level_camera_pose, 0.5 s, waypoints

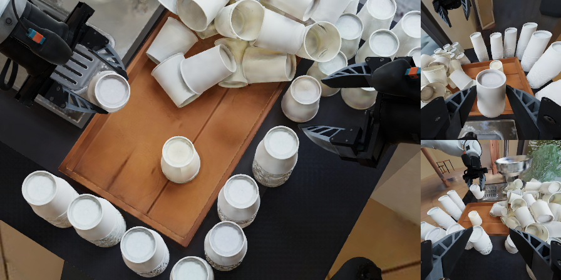R 141 771 263, -77 57 27, 42 15 89, 70. L -137 821 305, 67 67 -32, -55 16 -82, 49. Camera 959, 0 96 28, 100 0 0
R535693316423557527542515589070 L466705326567567468445516418049

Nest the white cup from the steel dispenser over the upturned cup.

R535693316422557527542515589071 L481707314586541471468501405047
